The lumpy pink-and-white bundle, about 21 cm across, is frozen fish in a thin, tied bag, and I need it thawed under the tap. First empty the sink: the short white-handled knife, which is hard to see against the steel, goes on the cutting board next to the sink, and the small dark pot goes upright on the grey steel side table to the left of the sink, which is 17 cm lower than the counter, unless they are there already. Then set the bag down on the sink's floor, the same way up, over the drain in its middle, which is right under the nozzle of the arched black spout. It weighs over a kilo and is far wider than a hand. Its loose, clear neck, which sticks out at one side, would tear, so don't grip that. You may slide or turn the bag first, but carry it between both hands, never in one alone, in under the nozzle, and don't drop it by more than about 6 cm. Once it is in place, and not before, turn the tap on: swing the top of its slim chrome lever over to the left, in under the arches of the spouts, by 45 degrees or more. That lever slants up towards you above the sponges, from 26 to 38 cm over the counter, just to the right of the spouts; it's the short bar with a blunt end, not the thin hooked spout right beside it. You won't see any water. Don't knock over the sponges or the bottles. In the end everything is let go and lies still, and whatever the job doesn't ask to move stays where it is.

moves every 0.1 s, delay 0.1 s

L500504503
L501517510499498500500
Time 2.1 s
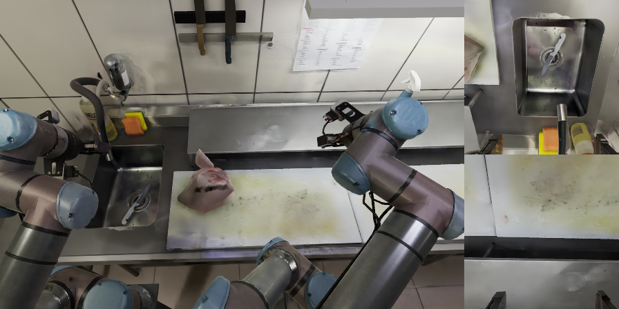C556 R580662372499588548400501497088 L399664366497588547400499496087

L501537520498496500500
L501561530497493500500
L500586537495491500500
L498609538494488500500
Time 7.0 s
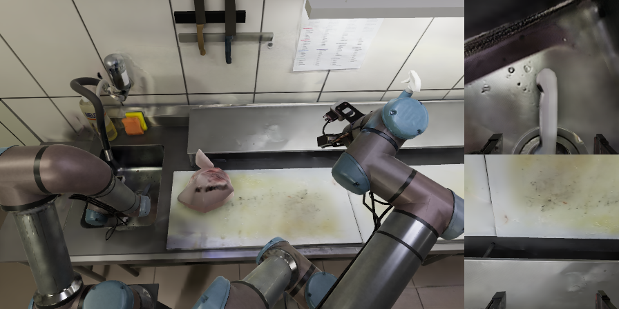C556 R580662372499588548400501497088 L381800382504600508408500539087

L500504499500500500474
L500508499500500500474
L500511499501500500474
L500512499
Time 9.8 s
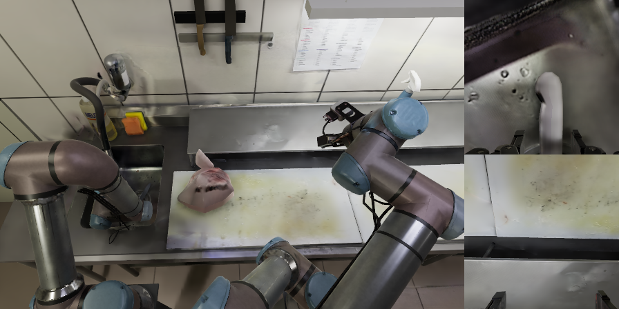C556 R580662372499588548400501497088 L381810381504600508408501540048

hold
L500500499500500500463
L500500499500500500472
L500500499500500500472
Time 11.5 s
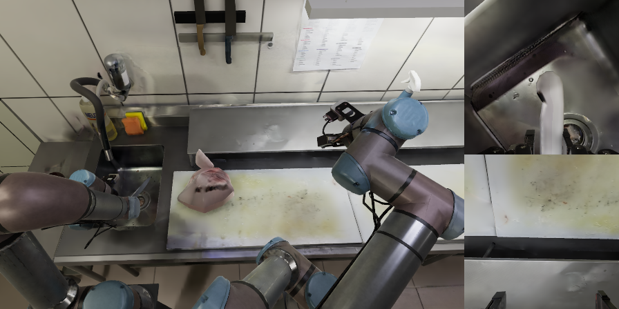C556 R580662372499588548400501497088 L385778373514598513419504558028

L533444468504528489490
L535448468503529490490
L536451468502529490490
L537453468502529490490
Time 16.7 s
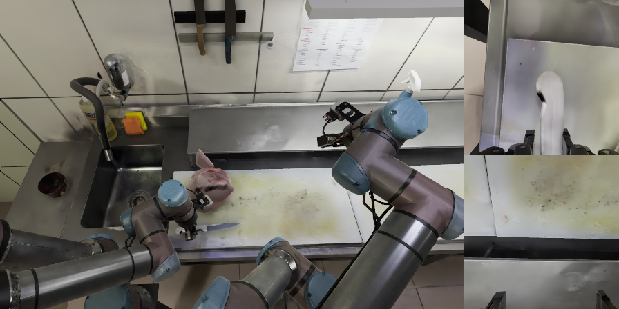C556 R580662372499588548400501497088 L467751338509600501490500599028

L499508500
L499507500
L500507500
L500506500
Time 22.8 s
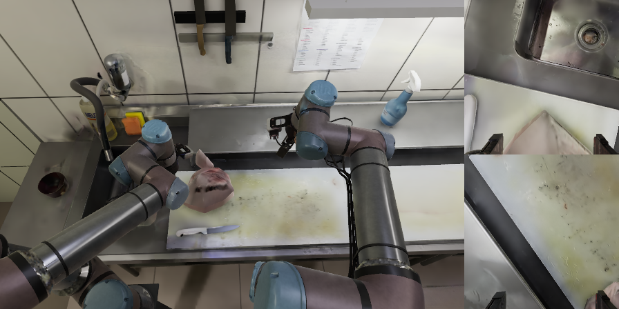C556 R547697394489598518450510414088 L448726372500600500476500597087

R419568504492453489500
R414573497492451489500
R417571490493454490500
R423567486494457490500
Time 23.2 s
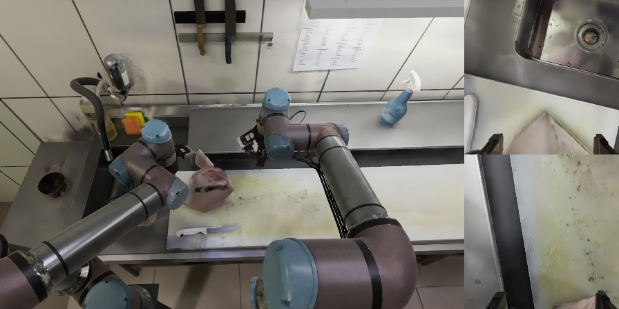C556 R525715395493600506491506401088 L448726372500600500476500597087

R437555486495465492500
R457538489496476494500
R475523492498485497500
R487512496499492498500
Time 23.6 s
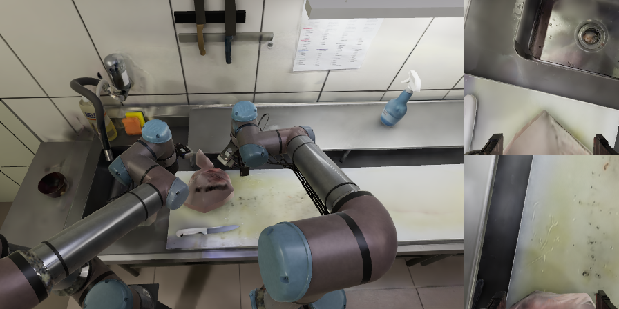C556 R510728393499600501522501402088 L448726372500600500476500597087

R494506498500496499500
R497503499
R499502499
hold
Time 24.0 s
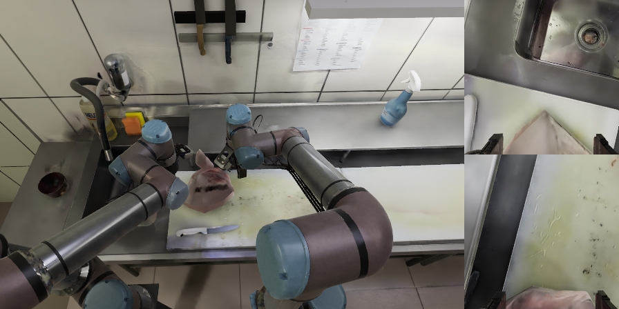C556 R507730392500600500526500404088 L448726372500600500476500597087

hold
hold
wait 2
R500503501500501500460 L500506500500499500500
R500507501500501500460 L501512499
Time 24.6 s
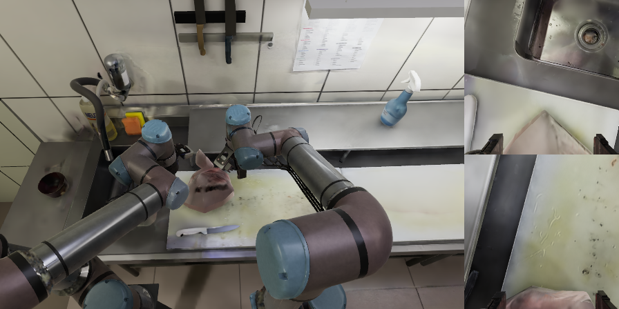C556 R507731392501600500527500404088 L448726372500600500476500597087

R499511501500500500460 L501518499500498500500
R499513500 L502522498
R499514500500500500460 L502524497500497500500
R499512500500500500460 L502520498
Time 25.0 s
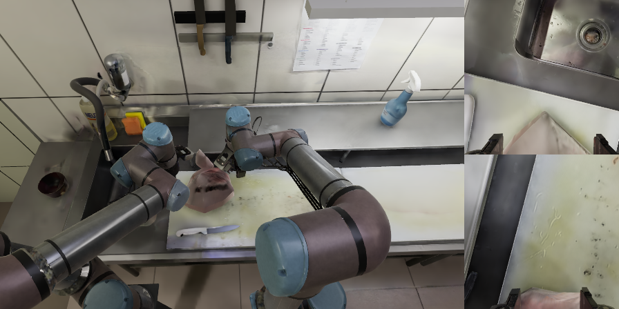C556 R507733392501600500526500404055 L448729371500600500475500597087

R499512500500500500460 L502520498
R499512500500500500460 L502521498500498500500
R499513500500500500460 L502523497
R499514500500500500471 L502524497500498500500
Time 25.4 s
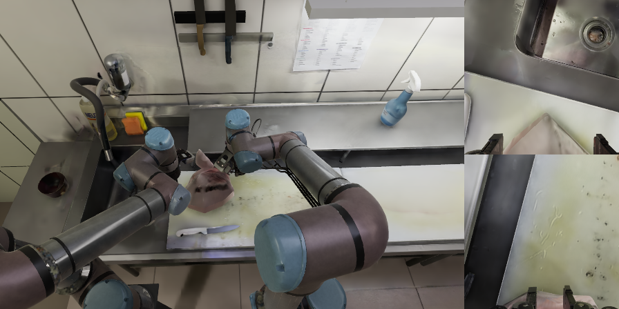C556 R507736392501600500527500404022 L449734371500600500473500596087

R499515499500500500486 L503525497500497500500
R499512499500500500493 L502520498
R499514499500500500495 L502520498
R499517500 L502521499
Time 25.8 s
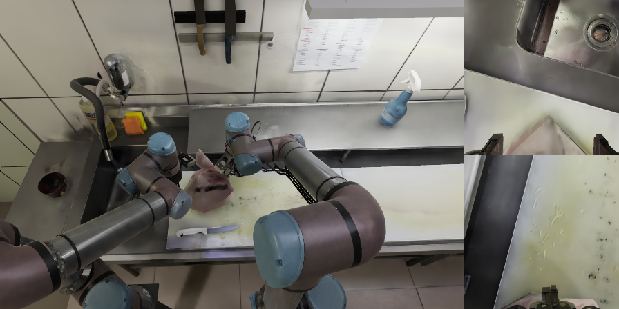C556 R507739392501600500527500404001 L449740371500600500471500596087

R498520500 L502522499
R498522500 L502524500
R498522499 L502524500
R498522499 L502523500
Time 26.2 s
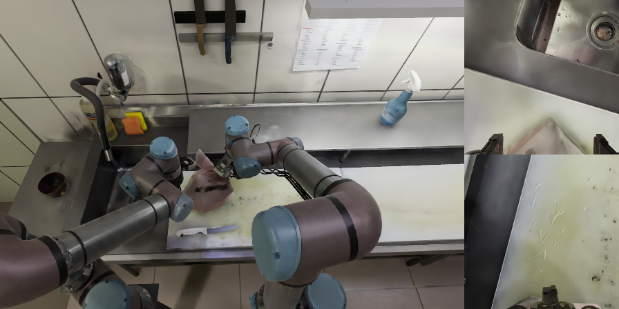C556 R507743392501600500527500404000 L450745370500600500470500595087

R499520499 L501521500
R499519500 L501519500
R499515500 L501515499
R498513500 L502514500
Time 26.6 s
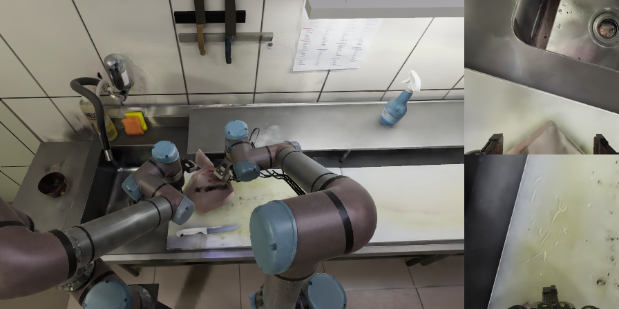C556 R506748392501600500527500404000 L450750371500600500470500595087

R497512499 L503513500
R497511499 L503512500
R496510499 L503511500
R497510499 L503511500
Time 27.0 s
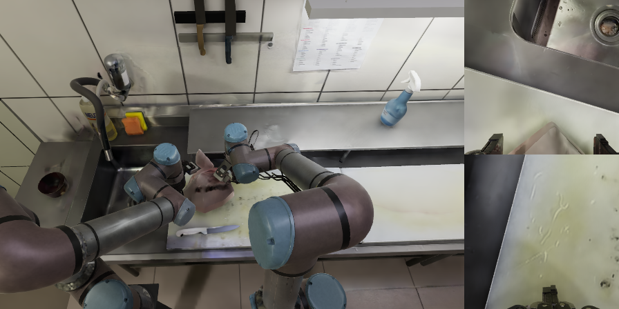C556 R506751391501600500527500404000 L450753371500600500470500595087

R497509499 L503510500
R497508499 L503509500
R497507499 L503508500
R497506499 L503507501
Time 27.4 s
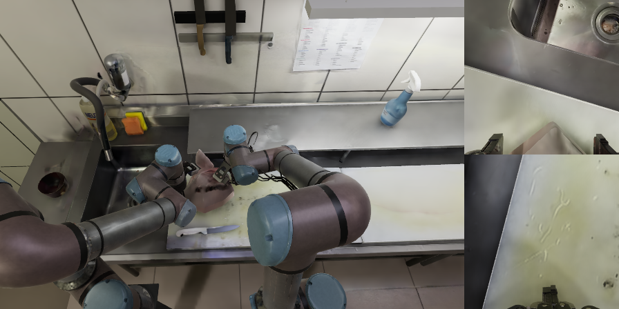C556 R505754391501600500527500404000 L451755371500600500470500595087

R496504499 L504505501
R496503498 L504504501
R496502498 L504503501
R496502498 L504503501
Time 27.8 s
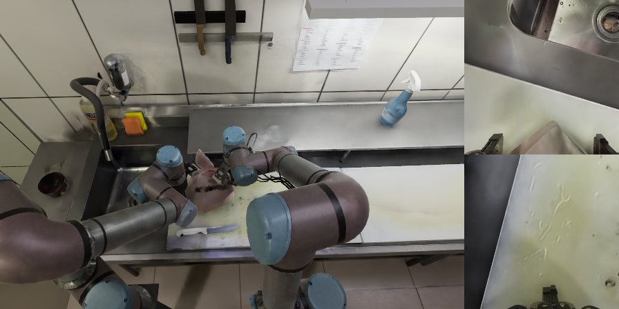C556 R504755391501600500527500404000 L452756371500600500470500595087

R496502499 L505502502
R496502499 L505502502
R495502499 L505501502
R495501499 L505501501
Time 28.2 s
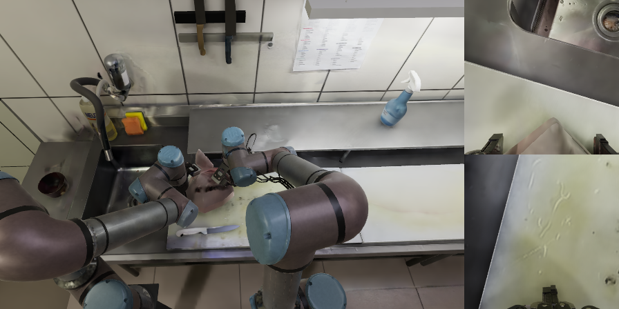C556 R504755391501600500526500404000 L453757371499600499470500595087

R495500499 L505500501
R494500499 L505500501
R494500499 L506500502
R494500499 L506499502
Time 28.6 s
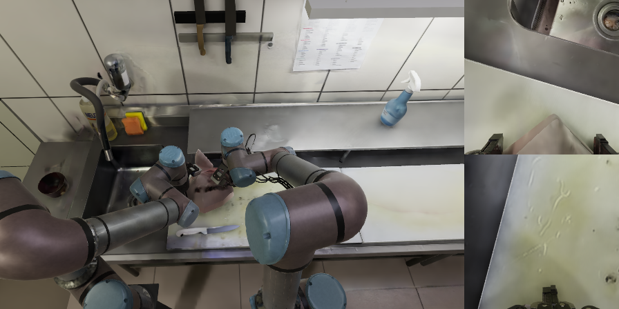C556 R503755390501600500526500404000 L453757371499600499470500595087

R494500499 L506499502
R494500499 L505499502
R495500499 L505499502
R495500499 L504499502
R495500498 L504499502
R496500498 L504499501
R496500498 L504499501
R496500498 L504499501
R496500498 L504499501
R495499499 L504498501
R495499499 L505498501
R495497500 L505496500
R495496500 L505495500
R495493500 L505492500
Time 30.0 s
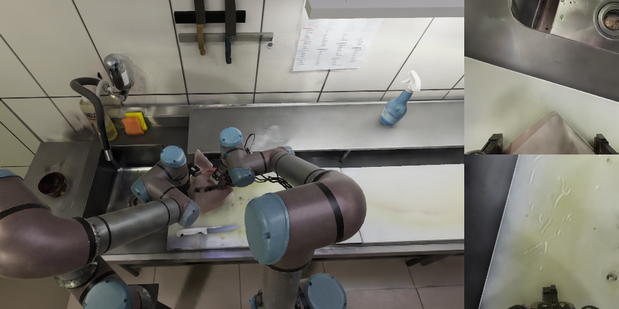C556 R503755391501600500526500403000 L454757371499600499470501595088

R495491500 L505490501
R495487500 L505485501
R495482500 L505482502
R496478500 L505478502
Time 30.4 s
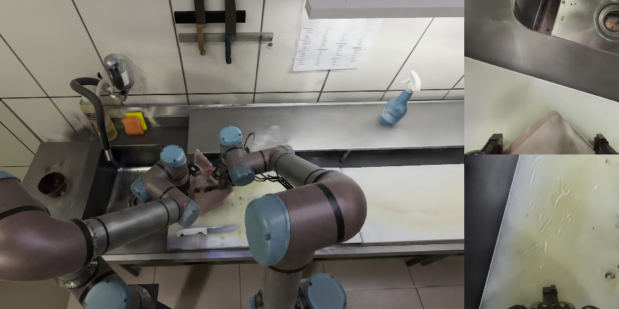C556 R502754391502600500526500404000 L454756371498600499470501595087

R496475500 L505474502
R496475500 L505475502
R496476500 L504476502
R496482500 L504482502
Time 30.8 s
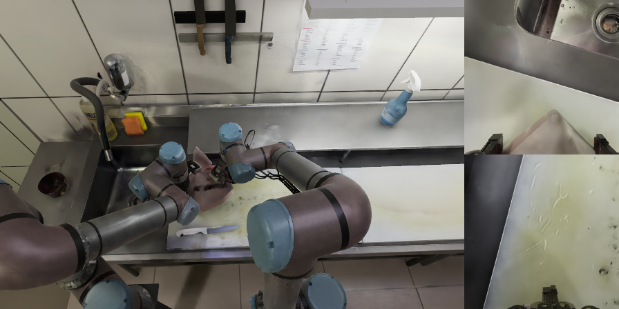C556 R502749391502600500526500404000 L454751371498600499470501595087

R496487500 L504487502
R496492500 L504491502
R496495500 L504494502
R496496500 L504495502
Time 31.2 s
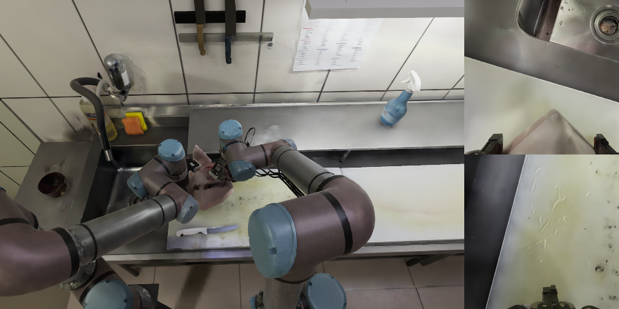C556 R502746391502600500526500404000 L454748371499600499470501595087

R496496500 L504496502
R496496500 L504497502
R496497500 L504497502
R496497500 L504497502
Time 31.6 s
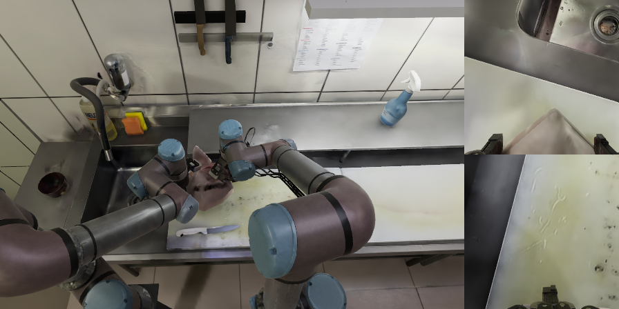C556 R502746390502600500526499404000 L454748371499600499470501595087

R496497501 L504497502
R496497501 L504497502
R496497501 L504497502
R496497500 L504497502
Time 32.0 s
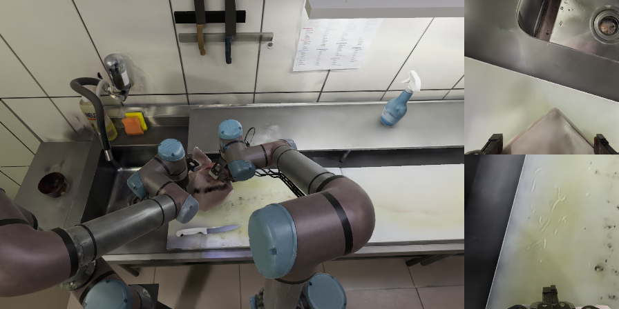C556 R502746390502600500526500404000 L454748371499600499470501595087

R496497500 L504497502
R496497500 L504497502
R496497500 L504497502
R496497500 L504497502
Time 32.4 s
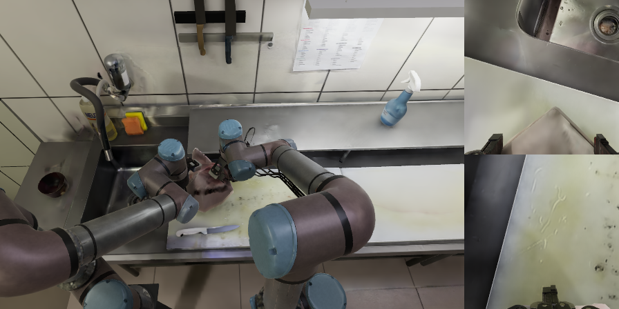C556 R502746391502600500526500404000 L454748371499600499470501595087

R497497500 L504497502
R497497500 L504497502
R497497500 L504497502
R497497500 L504498501
